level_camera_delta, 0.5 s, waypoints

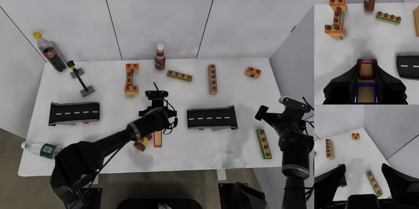R 441 672 281, 29 69 66, 91 1 -41, 99. L 3 751 327, 0 87 49, 100 0 0, 31. Camera 852, 0 90 43, 100 0 0

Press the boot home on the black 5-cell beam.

R500501500501500499501 L503507496501500499488
